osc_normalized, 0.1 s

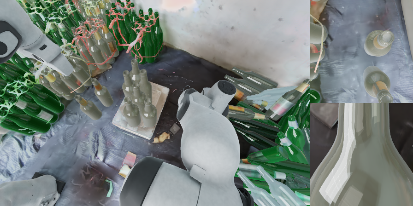R 602 -393 138, 0 0 -100, 98 22 0, 66. L 492 249 405, 0 1 -100, -20 -98 0, 51. Camera 269 -223 866, 39 12 -91, 30 -95 0

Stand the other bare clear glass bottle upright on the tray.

[-0.001, 0.000, -0.002, 0.000, 0.000, 0.000, 0.34, 0.000, 0.000, 0.000, 0.000, 0.000, 0.000, -0.33]
